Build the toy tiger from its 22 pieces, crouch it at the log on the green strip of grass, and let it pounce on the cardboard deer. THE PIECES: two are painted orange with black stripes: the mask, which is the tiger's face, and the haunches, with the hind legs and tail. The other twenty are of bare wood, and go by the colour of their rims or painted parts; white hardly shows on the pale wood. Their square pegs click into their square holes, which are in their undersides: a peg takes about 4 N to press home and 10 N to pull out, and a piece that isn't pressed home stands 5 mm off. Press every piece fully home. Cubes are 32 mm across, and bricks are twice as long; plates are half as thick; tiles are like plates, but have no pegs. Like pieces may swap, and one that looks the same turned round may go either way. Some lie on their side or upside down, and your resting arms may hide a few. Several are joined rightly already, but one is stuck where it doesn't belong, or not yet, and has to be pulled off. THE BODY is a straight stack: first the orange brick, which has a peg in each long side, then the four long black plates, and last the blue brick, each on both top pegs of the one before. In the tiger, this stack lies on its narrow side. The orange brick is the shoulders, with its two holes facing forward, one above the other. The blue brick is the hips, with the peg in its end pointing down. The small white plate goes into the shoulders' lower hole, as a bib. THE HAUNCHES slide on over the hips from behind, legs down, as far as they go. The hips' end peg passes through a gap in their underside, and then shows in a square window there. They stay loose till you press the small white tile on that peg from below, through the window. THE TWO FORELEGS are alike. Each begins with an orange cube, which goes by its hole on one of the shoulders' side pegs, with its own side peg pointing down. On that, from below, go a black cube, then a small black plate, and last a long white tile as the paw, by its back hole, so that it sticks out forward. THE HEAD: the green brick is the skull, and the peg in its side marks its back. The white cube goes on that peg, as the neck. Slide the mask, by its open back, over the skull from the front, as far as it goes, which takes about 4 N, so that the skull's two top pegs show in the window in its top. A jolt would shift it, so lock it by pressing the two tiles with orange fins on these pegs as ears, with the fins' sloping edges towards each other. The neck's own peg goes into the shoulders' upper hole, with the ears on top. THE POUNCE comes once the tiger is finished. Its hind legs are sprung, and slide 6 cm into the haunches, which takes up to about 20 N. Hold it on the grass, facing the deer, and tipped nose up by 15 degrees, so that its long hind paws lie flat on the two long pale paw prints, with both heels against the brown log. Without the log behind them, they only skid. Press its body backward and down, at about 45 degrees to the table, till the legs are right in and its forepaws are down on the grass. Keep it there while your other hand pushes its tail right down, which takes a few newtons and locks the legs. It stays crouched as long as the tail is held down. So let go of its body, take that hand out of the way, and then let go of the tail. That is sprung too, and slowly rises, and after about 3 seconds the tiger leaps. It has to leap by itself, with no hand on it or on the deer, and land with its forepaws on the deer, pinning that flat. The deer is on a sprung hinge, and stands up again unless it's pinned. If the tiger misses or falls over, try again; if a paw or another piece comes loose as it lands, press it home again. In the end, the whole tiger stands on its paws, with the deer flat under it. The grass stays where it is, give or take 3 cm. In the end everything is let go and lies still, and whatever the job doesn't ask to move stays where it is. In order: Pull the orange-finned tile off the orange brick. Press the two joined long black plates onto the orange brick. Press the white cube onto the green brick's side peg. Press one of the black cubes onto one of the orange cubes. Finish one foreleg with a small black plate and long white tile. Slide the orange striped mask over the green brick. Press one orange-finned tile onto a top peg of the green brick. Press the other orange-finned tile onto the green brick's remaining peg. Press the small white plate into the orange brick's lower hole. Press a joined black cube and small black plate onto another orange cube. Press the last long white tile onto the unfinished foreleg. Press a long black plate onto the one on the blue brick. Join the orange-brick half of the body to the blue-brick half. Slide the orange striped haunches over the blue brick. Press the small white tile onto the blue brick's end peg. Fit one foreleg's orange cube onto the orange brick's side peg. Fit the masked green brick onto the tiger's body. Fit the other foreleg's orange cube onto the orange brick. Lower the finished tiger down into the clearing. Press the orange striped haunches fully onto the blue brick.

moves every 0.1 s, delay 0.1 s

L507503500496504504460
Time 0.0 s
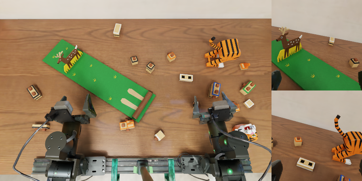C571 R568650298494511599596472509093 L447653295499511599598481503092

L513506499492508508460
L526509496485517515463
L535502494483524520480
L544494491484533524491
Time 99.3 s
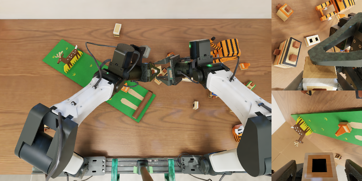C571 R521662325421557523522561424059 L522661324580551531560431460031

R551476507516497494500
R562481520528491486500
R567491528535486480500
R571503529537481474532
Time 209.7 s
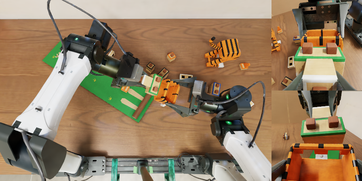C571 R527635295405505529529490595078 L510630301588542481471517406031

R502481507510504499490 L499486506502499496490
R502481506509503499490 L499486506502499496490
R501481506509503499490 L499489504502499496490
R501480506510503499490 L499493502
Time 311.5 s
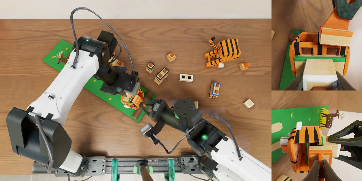C571 R504654288422541547460409514005 L493658301549585480461500408031

R497526479491491496495 L512471513510501493490
R497525479491491496495 L513472510511502494490
R498524481491492496495 L514474507512504496490
R499521485493494497495 L515477504511506498490
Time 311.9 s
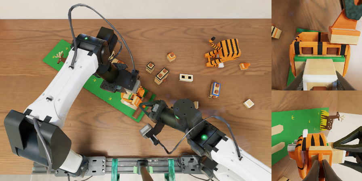C571 R503654287421542545460409514005 L493655303547587484460505408031

R500517489494496497495 L516480503510507499490
R501504498499499499495 L518487495504506498490
R502491507503502501495 L519495485498506497490
R501486509504503502495 L523495481495505494490
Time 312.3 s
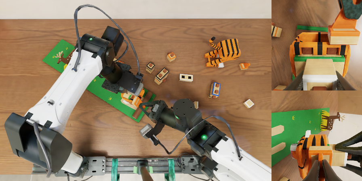C571 R503654286421542545460410514005 L494655303540591487454508411031

R501482511506504503495 L526494478492505491490
R499493504502501501495 L535480477492504484490
R498505498499498499495 L545467476493504477490
R498507498 L553460471490505471490
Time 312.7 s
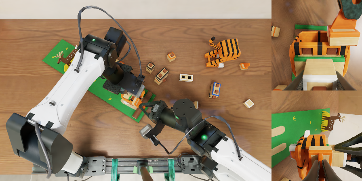C571 R503654286421543545460410515005 L494655303538592487453507412031

R498508498499498498495 L560453465488506466490
R498508498 L560453465488507466490
R498507498 L559454465488507467490
R499504499500499499495 L545466475492506475490
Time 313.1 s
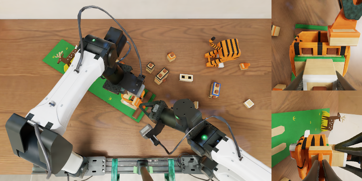C571 R503654286421542545460410515005 L494655303538592488454507411031

R500501501501500500495 L530478485496504484490
R501500502 L517487493499503492490
R502499503501501500495 L504495500502502499490
R502498504 L501497502503502501490
R502497504 L497499504503501503490
R502497504 L497499504503501502490
R501497503 L497498504503501502490
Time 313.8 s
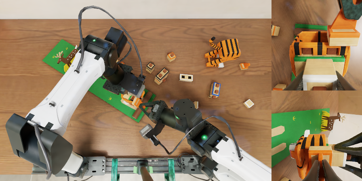C571 R503654286421542545460410515005 L494655303537592488454507411031

R501497503 L497498504503501502490
R501497503 L497498504503501502490
R501497503 L497498504503501502490
R501497503 L497498504503501502490
R501497503 L497498504503501502490
R501497503 L497498504
R501497503 L497498504
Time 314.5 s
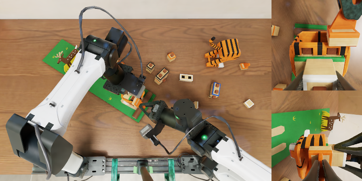C571 R503654286421542545460410515005 L494655303536593488453507412031

R501497502 L497498504
R500497502 L497498504
R500498501 L497498504
R500498501 L497499504
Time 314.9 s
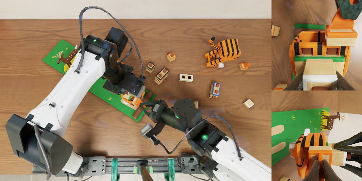C571 R504654287421542545460410515005 L494654303536593489453508412031

L497500503
L497501503
L497501503
L498501503
L498501502
